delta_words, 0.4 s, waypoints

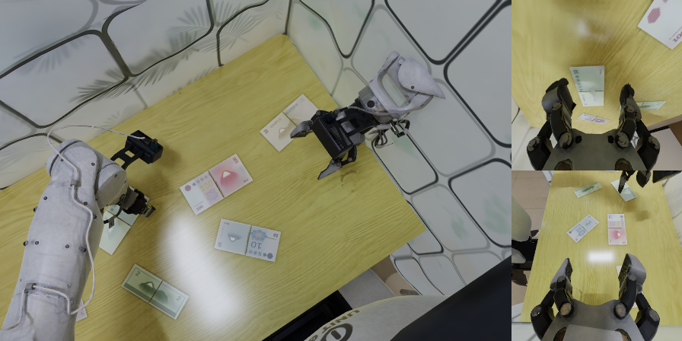R 98 762 209, -71 54 -44, -53 0 85, 89. L -264 867 144, 0 100 0, 83 0 -56, 84. Camera 912, 0 97 23, 100 0 0

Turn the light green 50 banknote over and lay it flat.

R tipaway 0 close 1 L left 22 down 28 near 5 ccw 3 open 1
